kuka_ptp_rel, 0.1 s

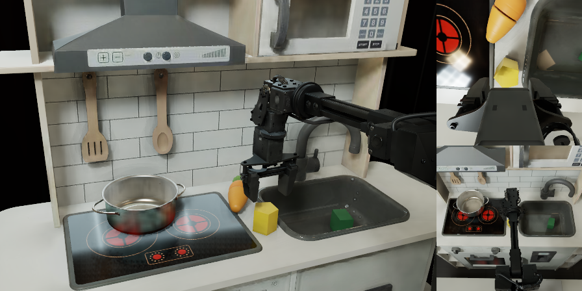R joints 0 8 -4 0 86 -1, 331 -2 131, -1 1 -100, 1 -100 -1, 50. Camera -187 336 455, 83 -40 -38, -42 -91 3

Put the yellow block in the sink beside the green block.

PTP_REL {A1 0.41, A2 0.12, A3 2.08, A4 0.00, A5 -2.09, A6 0.46}
GRIP(51.0)
